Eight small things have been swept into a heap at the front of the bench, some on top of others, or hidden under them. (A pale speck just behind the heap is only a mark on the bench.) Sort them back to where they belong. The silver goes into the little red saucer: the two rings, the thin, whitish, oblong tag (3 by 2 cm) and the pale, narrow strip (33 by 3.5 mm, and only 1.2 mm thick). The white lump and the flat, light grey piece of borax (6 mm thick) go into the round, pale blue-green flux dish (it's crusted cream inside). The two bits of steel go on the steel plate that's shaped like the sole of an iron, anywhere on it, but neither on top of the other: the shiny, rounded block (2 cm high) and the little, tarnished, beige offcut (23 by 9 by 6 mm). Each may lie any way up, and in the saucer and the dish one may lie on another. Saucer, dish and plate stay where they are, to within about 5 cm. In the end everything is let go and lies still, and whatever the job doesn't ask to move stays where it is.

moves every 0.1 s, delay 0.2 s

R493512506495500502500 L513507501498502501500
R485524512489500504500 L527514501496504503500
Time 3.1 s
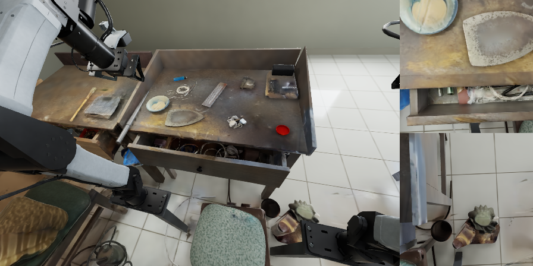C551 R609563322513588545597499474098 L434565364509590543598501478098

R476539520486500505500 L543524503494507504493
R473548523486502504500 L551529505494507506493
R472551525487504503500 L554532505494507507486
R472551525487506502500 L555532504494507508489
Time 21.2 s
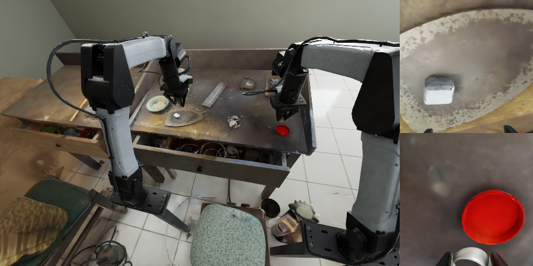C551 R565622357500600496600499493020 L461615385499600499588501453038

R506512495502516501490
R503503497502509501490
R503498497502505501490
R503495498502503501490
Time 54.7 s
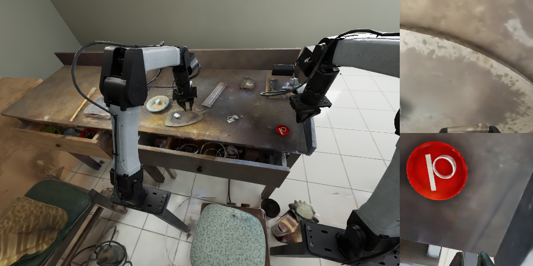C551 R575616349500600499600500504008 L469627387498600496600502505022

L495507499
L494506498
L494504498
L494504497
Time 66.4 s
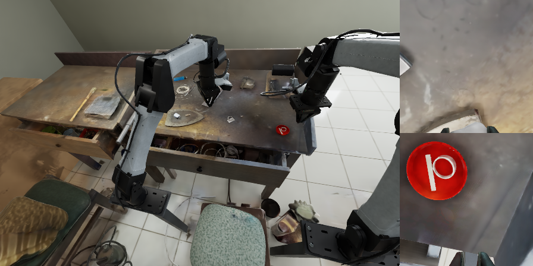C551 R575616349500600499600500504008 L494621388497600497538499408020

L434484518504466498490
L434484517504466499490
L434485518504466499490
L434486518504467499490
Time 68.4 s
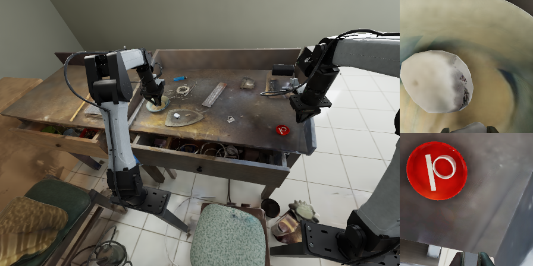C551 R575616349500600499600500504008 L428632406499600499599501483020

L497504497
L497503497
L497501498
L497500499
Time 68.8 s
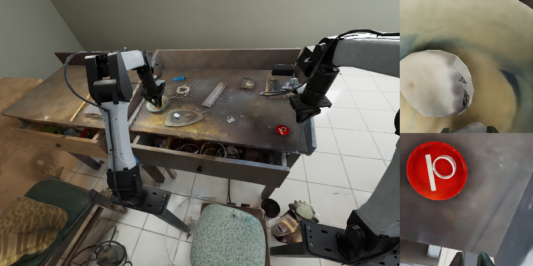C551 R575616349500600499600500504008 L428633406499600499599501484020

L497500499
hold
L500498501
L500497501
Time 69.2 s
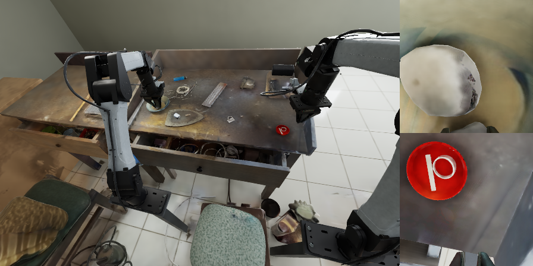C551 R575616349500600499600500504008 L427634405499600498599501486020

L500497501
L500497501
L500497501
L500497501
L500497501
L500497501
L500497501
L500497501
L500497501
L500498501
L500497501
L500498501
L500498501
L500497501
R486501507500498500500 L500498501500501500514
R473502513500497500500 L500498501500501500508
R455503523500494500509 L500492503500501500506
R442507528499492500509 L500486506
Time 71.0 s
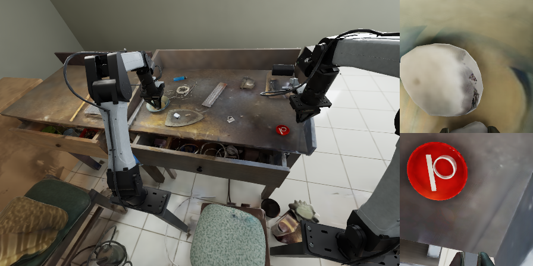C551 R574616350500600500600500504008 L427634405499600498599500486026

R437509530498491500513 L500475506
R437509531498492500508 L500471504
R437509532501491501512 L502469501
R436509532503491502509 L504469500
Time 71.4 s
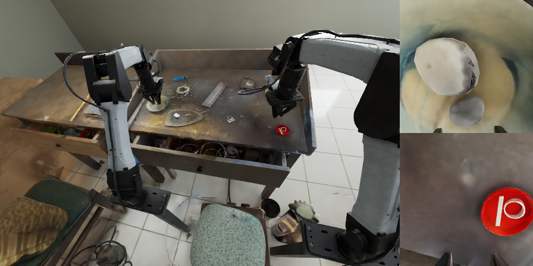C551 R556616359500600499599500516023 L427627406499600498599501486028

R435510531510491504507 L519475491
R435512531515491506500 L533480483
R443517526514492506500 L547489472
R452523521510493505500 L557498465
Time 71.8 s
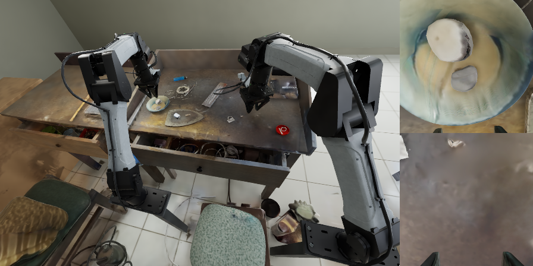C551 R535618370497600508596501528034 L428617405499600499599501486028

R469530512503496502500 L557505464
R482532506499497500500 L554509463497497500500
R490523503 L548508466497496500500
R492513503 L544507469498496500500
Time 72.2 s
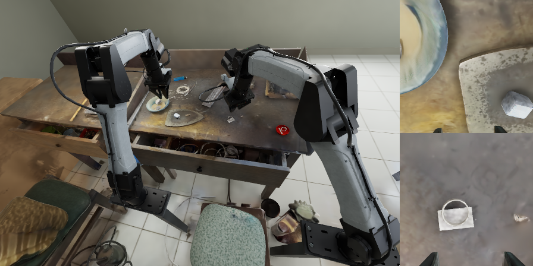C551 R521623376490598519593502536035 L445613395499600500598501482028

R493508501 L535506475498496500500
R493507502 L528507479498497500500
R493507501 L517507486498497500500
R493507501 L509507490498498500500
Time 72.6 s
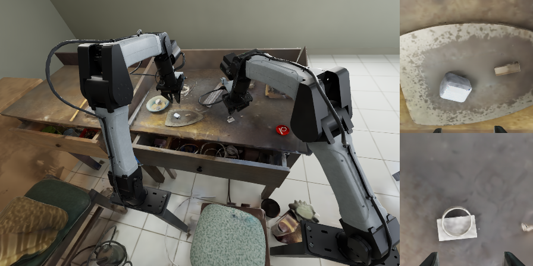C551 R520626376491598518593502536035 L457614388499600500599501483028

R494507500 L505506493498498500500
R496505500 L505506494
R498502500 L505506494
L505505494
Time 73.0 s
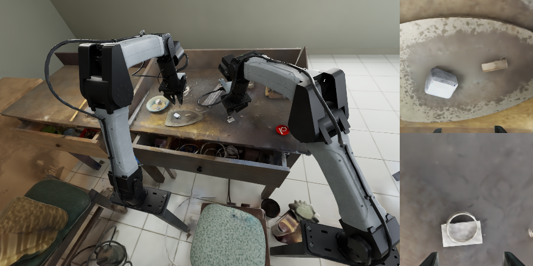C551 R519627377490598518593502537035 L460614386499600500599501485028

L504504495
L503503497
L501503498
L501502499
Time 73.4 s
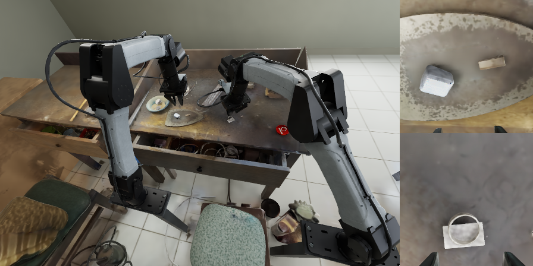C551 R519628377491598518593502537035 L461615385499600499599501486028

hold
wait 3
R500500500499507501500
R499500500498514503500
R499501500498521504500
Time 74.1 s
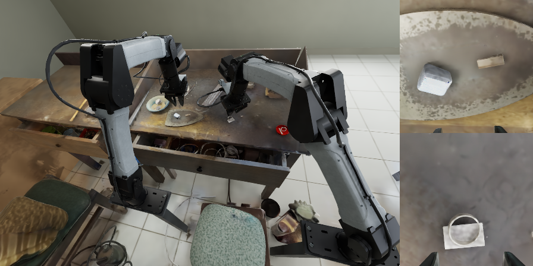C551 R519627377490598518593502537035 L461615384499600499599501486028

R499504498496524504500
R499506497496525504500
R499506497496526505500
R500506496495526505500
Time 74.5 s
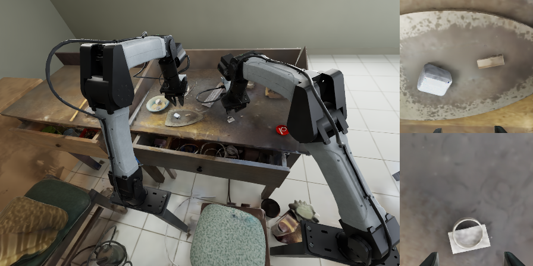C551 R518627377490598519598506520035 L461615384499600499599501486028

R500506496495527505500
R501510495496520503500
R502514494497512502500
R503519492496506500500
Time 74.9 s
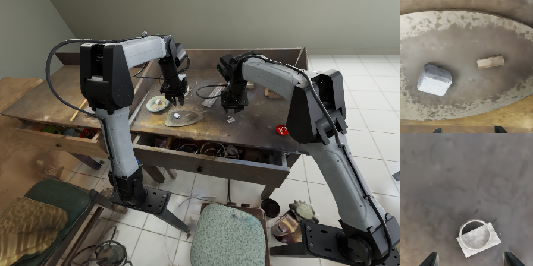C551 R517626378489597520599511497035 L461615384499600499599501486028

R505520489494504499500
R504516493496503499500
R503518493495502498500
R504521492494502498500
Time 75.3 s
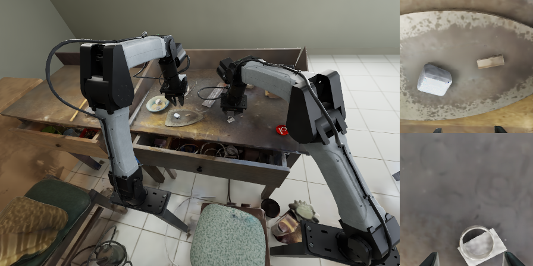C551 R517630377489597520599513490035 L461615384499600499599501486028

R503523494494501497500
R501519497495501498500
R499513501496501499500
R499506501
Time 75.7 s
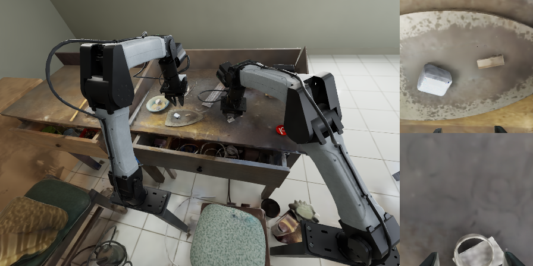C551 R517635377491598517599511489035 L461615384499600499599501486028

R500503500
R502504497
R502504497
R502504497
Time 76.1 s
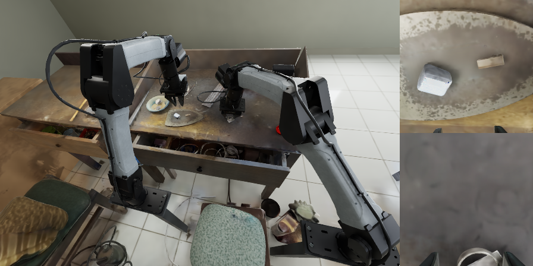C551 R516636378491598517599511489035 L461615384499600499599501486028

R502504498
R502503498
R502503498
R502503498
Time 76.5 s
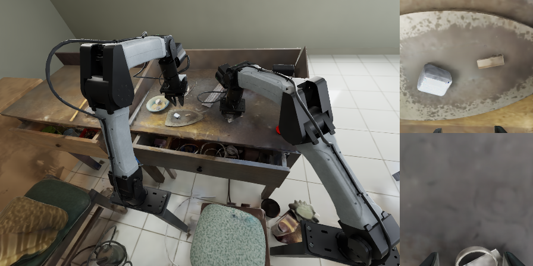C551 R516636378491598516599511489035 L461615384499600499599501486028

R502503498
R502503499
R502503498
R502503499
R501503498
R501503498
R501503498
R501502498
R501502498
R501502498
R501502499
R501502499
R500502499
hold
R500502499
R501502499
R501502499500500499464
R501502499499500499464
R500501499499500500477
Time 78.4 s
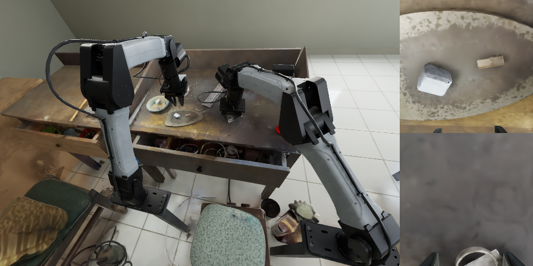C551 R517636378492598516599510488029 L461615384499600499599501486028

R499501501500500500477
R499501500500500500477
R499496501
R499492501501500501490
R498484503503500502490
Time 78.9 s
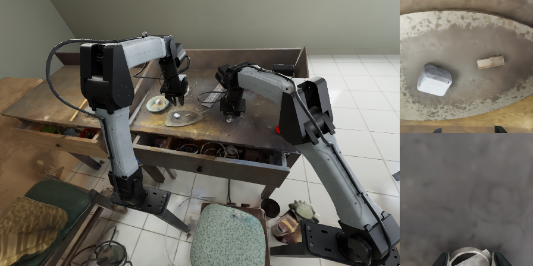C551 R517636378492599515599510488023 L461615384499600499599501486028

R498477504505500503490
R498467503507500503490
R498456503509500505490
R507446500508500504490
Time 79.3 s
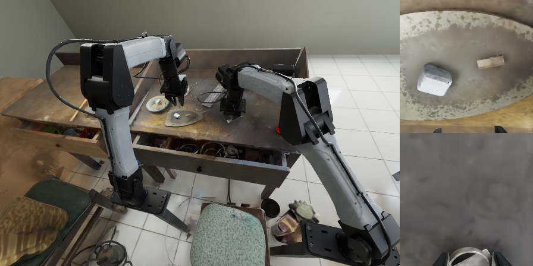C551 R517636377493599515599509488023 L461615384499600499599501486028

R515435498507500503490
R532434491502499499490
R549440488497499497490
R560452486494498496490
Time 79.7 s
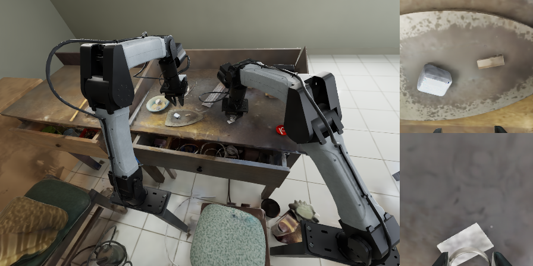C551 R519634374493599512599509488023 L461615384499600499599501486028

R562461486494497496490
R560464484500495499490
R560465481505494501490
R559467481510494503490
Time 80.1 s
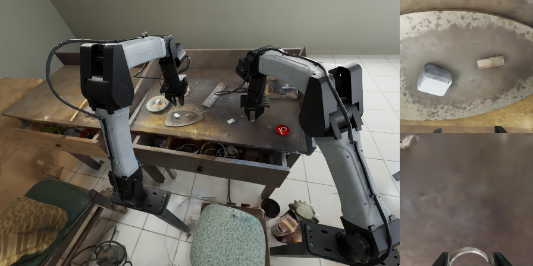C551 R541627364502600492599497485023 L461615384499600499599501486028

R559470482511494503490
R545485487509494502490
R530500493508493501490
R514505499508494501490
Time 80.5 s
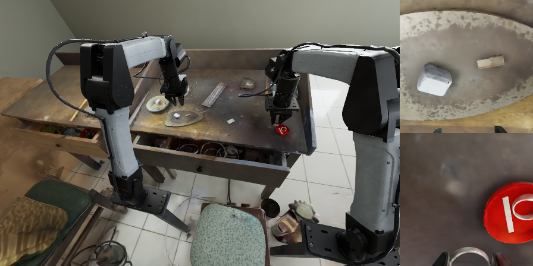C551 R561626355500600491599498485023 L461615384499600499599501486028

R505501501507495500490
R501488507508496500490
R500481510509497501490
R501479511509497501490
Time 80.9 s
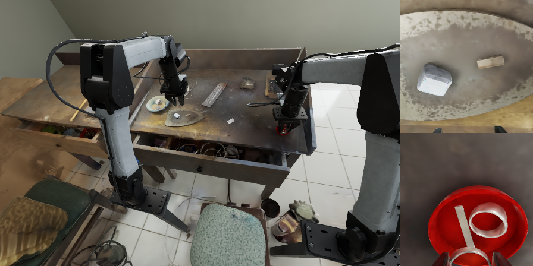C551 R567634351500600491599499488023 L461615384499600499599501486028

R500479510509498500490
R500478510509498500490
R500478510508498500490
R501479509507498500490
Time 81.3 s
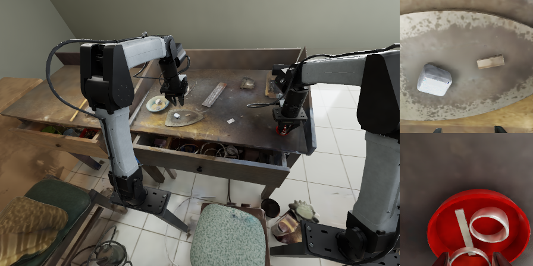C551 R567634352500600491599499489023 L461615384499600499599501486028

R501484508506499500490
R501490506504499500490
R500495505
R500498503
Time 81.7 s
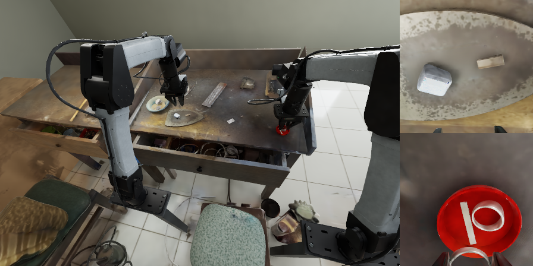C551 R566630353499600496600500491023 L461615384499600499599501486028

R500498503
R500498503
R500498503
R500498503
R500499502
hold
